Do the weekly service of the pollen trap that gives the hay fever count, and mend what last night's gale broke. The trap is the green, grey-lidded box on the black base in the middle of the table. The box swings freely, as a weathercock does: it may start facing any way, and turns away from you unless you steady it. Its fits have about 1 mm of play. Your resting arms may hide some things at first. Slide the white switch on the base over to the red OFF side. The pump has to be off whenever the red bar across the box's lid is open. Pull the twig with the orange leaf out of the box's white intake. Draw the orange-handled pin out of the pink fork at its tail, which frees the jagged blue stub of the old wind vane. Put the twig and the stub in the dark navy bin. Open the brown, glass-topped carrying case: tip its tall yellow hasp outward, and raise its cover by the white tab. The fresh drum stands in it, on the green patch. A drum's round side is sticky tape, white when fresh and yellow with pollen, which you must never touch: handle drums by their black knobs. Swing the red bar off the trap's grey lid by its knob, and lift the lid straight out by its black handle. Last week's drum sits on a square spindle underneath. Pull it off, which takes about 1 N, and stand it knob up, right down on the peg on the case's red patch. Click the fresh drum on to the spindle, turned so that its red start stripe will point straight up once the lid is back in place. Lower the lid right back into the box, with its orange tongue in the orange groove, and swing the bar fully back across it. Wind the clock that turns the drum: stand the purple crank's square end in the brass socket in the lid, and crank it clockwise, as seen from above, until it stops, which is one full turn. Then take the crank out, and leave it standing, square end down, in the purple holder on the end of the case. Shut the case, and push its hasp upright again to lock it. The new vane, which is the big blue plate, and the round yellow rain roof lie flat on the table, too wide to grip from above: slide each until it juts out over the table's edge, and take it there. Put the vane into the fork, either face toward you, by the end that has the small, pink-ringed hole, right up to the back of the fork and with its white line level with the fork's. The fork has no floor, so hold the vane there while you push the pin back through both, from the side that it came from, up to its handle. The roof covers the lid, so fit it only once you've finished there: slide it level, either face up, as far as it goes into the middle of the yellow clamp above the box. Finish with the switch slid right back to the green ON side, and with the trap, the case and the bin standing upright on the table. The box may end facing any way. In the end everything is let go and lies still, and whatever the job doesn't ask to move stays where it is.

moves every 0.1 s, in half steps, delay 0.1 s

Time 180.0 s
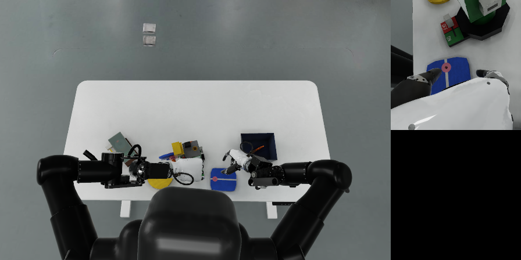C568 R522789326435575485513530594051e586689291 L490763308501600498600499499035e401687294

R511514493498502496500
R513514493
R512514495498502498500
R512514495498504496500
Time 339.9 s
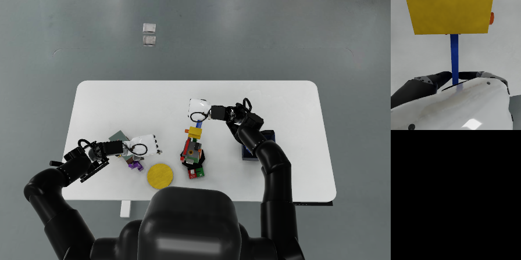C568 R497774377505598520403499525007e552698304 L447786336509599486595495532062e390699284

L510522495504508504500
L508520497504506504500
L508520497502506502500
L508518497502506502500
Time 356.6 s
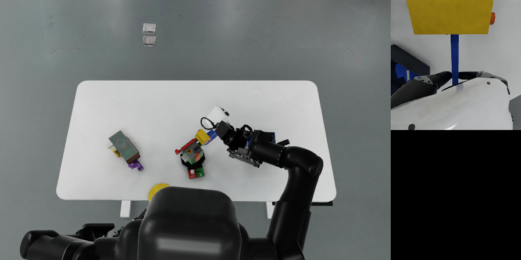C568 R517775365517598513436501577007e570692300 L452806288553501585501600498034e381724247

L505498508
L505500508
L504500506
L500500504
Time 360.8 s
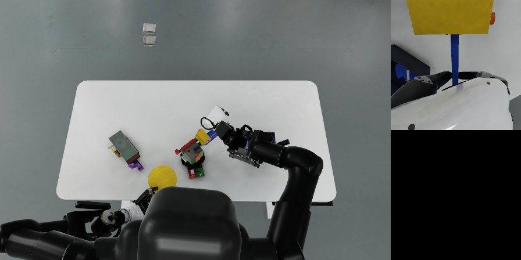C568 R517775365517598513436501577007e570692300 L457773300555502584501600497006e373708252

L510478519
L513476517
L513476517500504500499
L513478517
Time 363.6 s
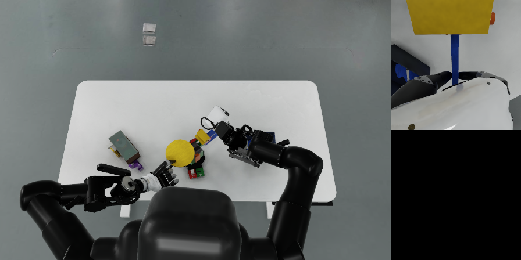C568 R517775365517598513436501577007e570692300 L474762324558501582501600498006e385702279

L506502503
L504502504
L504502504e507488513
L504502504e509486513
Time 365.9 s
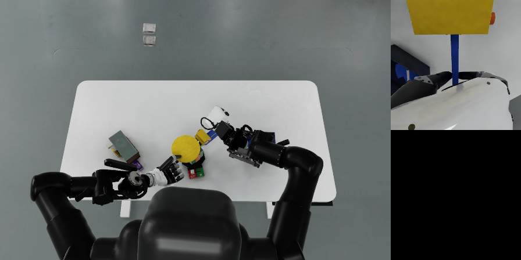C568 R517775365517598513436501577007e570692300 L479764329558500581502600499006e391701285

L506504501
L506504503
L508502503
L508502503
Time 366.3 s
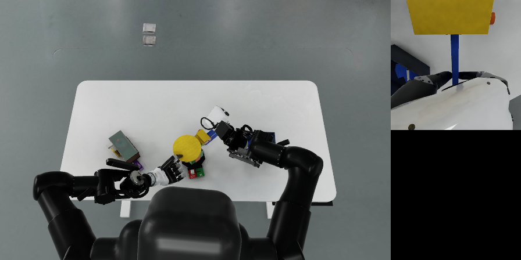C568 R517775365517598513436501577007e570692300 L481765329558500581502600499006e393702286

L506500505
L504502504
L502506502
L502508500
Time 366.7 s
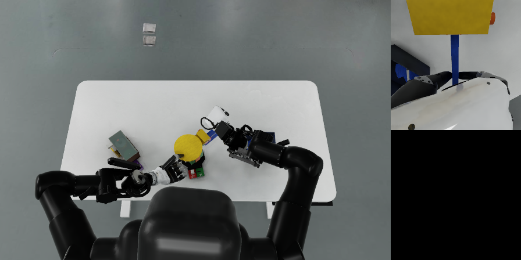C568 R517775365517598513436501577007e570692300 L482765330559499581503600499006e394702286

L502506500
L502506500
L502506502
L504506502
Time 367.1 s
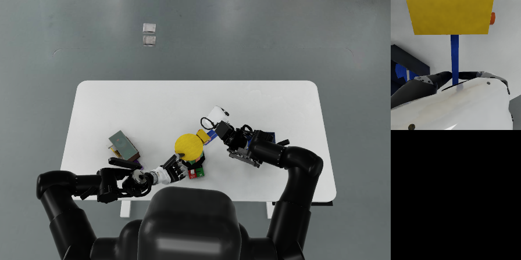C568 R517775365517598513436501577007e570692300 L482765331559499581503600499006e394703287

L504504502
L502504502
L502504502
L504504502
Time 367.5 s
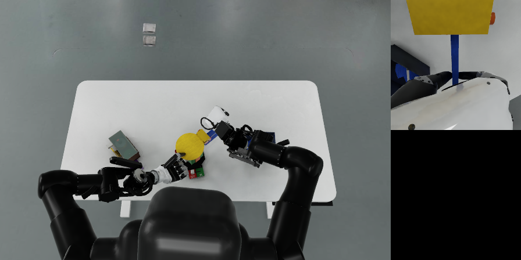C568 R517775365517598513436501577007e570692300 L483765331559499581503600499006e395703287

L502504502
L500504500
L498504498
L498504498
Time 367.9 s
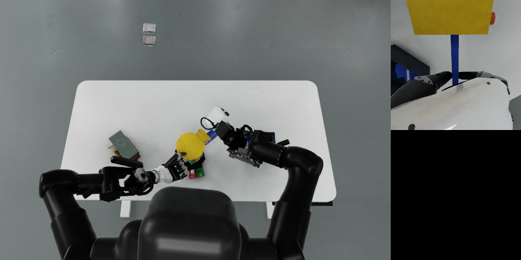C568 R517775365517598513436501577007e570692300 L484765332559499581503600499006e396703287

L498504498
L498504498
L498504498
L498504498
L498504498
L498504498
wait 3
L502502502
L504502504
L506500505
L509498507
L509498507
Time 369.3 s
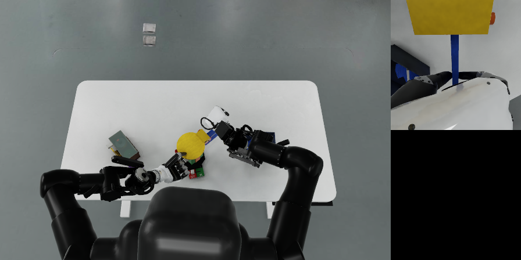C568 R517775365517598513436501577007e570692300 L484766332558500581502600499006e396704288

L508498505
L506496505
L506496505
L509496507
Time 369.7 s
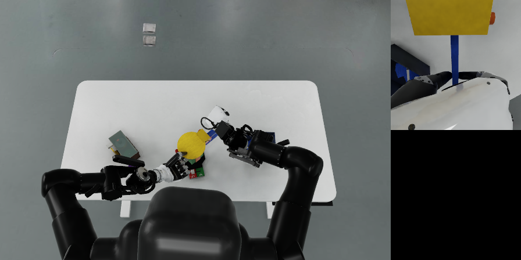C568 R518775366517598513436501577007e570692300 L485766333559500581502600499006e397704288

L511496507
R496502496 L511496507
R494502495 L509494507
R494502495 L509494507
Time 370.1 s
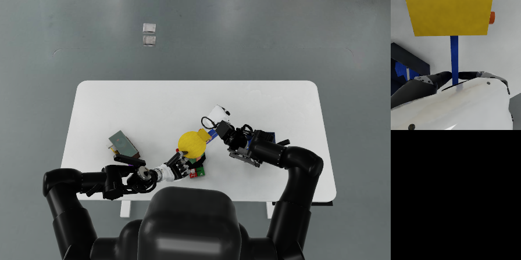C568 R518774366517597514437500577007e570692300 L485766333558500581502600499006e398704288

R494504495 L511496507
R491504493 L511496507
R491504491 L511494507
R489504491 L508494505e509492509
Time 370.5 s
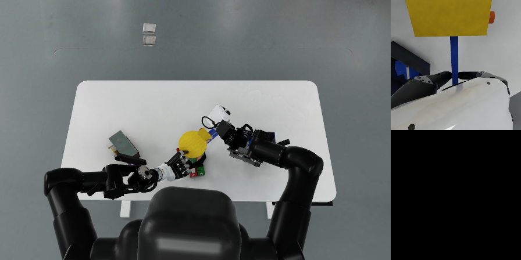C568 R519774367518597514437500578007e570692300 L486766334558500581502600498006e398704289

R489504491 L508496505e509492507
R487504489 L508494505
R487504489 L506494503
R487506489 L506494503
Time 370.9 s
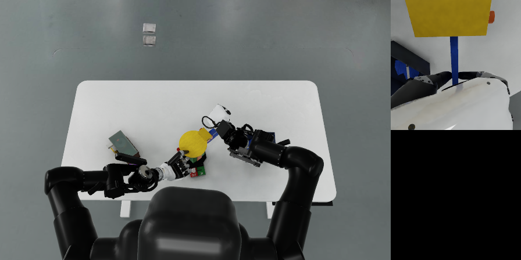C568 R519774367518597514437500578007e570692300 L486766334558500581502600498006e399703290

R487506489 L506496503
R487504489 L506496503
R487504489 L506494503
R487506489 L506494503
R487506489 L506496503
R487504489 L506496503
R487504489 L506494503
R487506489 L506494503
R487506489 L504494502
R487506489 L502492502
R487506489 L502490500
R489506489 L502488500
R489506489 L504488500
R491504491 L504490502
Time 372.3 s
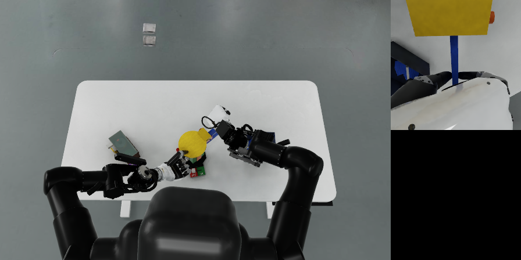C568 R519774367518597514437500577007e570692300 L486766334558501581501600498007e398703289

R491504491 L506490501
R491504491 L506490501
R491504491 L506490501
R491504491 L506490503
R491504491 L506490503
R491504493 L504492504
R491504493 L504492504
R491504493 L504492504
R491504493 L504492504
R491504493 L504492504
R491504493 L504492504
R491504493 L504492504
R493504493 L502494502
R493504493 L502494502
R493504493 L502496502
R493504493
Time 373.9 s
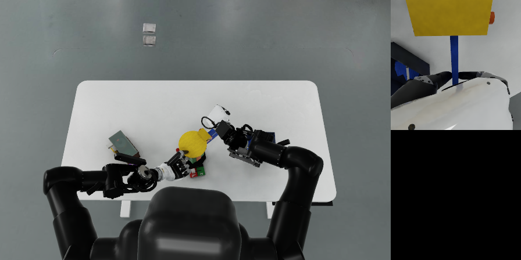C568 R518774366518597514437500577007e570692300 L486765334559500581502600498007e398702289

R493504493
R493504493
R493504493
R493504493
R493504493
R496502496
R498502496
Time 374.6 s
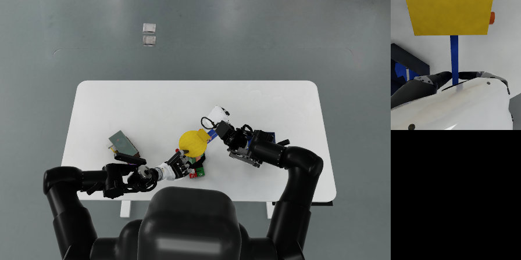C568 R518774366517598514436500577007e570692300 L486765334559500581502600499006e398702290

R498502496
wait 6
L502500500
L502500502
L504500504
L504500506
L504500506
L504500504
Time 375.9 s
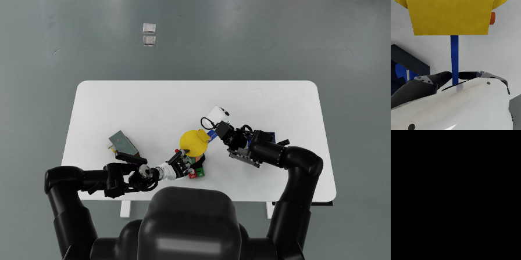C568 R517774365517598513436501577007e570692300 L487765334559500581502600499006e399703290

L502500504
L502500504
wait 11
R498500500500500500540 L500498504502498500531
R498500500500500500540 L500498504502498500531
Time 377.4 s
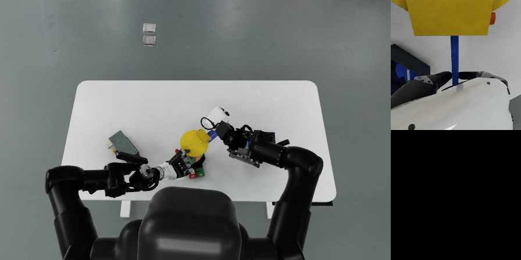C568 R517775365517598513436501577011e570692300 L487765335559500581502600499009e399703290

R502498504502500500523 L500500502500500498516
R511494513504502500507 L498504498
R511494513 L496504500
R513492513 L496506500
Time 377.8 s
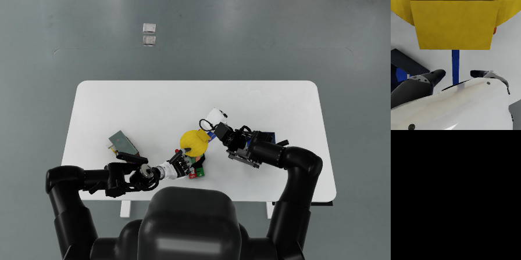C568 R516776363516598512435501576036e570692300 L488764335559498581504600500027e400703290

R513492515504504498500 L496504500
R511492515504504498500 L496504498
R511492513506504498500 L498504498
R511492513506502500500 L498504498
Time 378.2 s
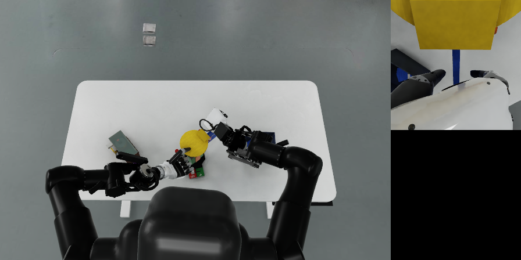C568 R516776364516598512435502576037e570692300 L488764335558498581503600500027e400703290

R511492513 L498504498
R513494515 L498504498
R513494513 L498504498
R513494513 L498504498
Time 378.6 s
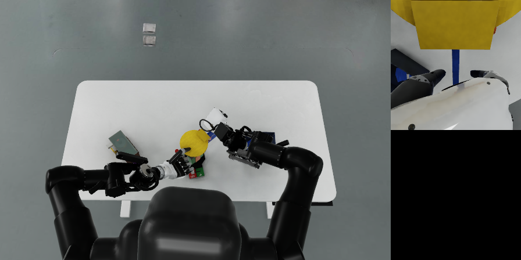C568 R516775364515598512435501576037e570692300 L488764335558498581503600500027e400703290

R511494513 L498504498
R511494515
R513492515
R513492513
R513494513
R511494513
R513492515504504498500
R513492515504504498500
R511492515
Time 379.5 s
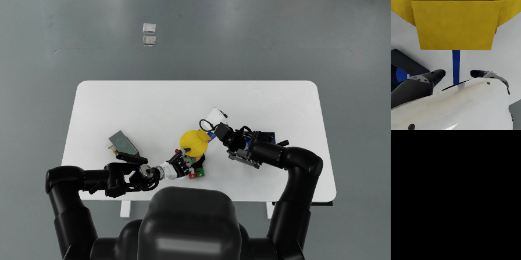C568 R516776363516598512435501576037e570692300 L488765335558499581503600499027e399703290

R511492515
R511492515
R511492515
R513480515 L493498491
R515470517 L486498481
R511466515 L482498475
R511468513 L482498477
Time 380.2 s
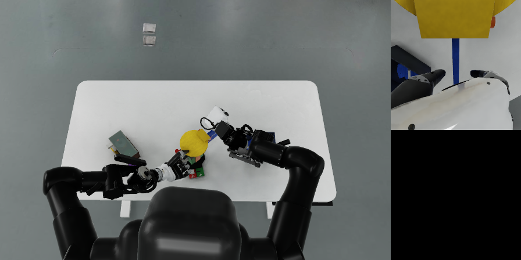C568 R517773365516598512435501576037e571690300 L486765332558499581503600499027e398703289

R511470511 L484500477
R513472509 L484500477
R513472509 L484500475
R513472511 L484502477
